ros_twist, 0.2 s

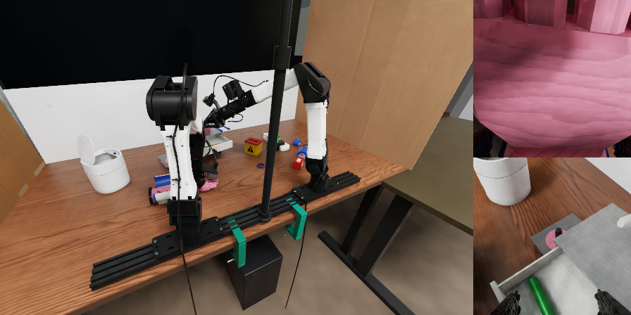R 399 63 225, 39 80 -47, 90 -44 0, 46. L 234 184 29, 3 18 -98, -100 9 -1, 68. Camera -386 284 528, 77 -37 -51, -43 -90 0

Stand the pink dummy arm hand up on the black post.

right_twist: {linear: {x: 0.000, y: 0.000, z: 0.000}, angular: {x: 0.00, y: 0.00, z: 0.00}}
right_gripper: {position: 0.046}
left_twist: {linear: {x: 0.003, y: 0.003, z: 0.002}, angular: {x: 0.03, y: -0.03, z: 0.00}}
left_gripper: {position: 0.068}
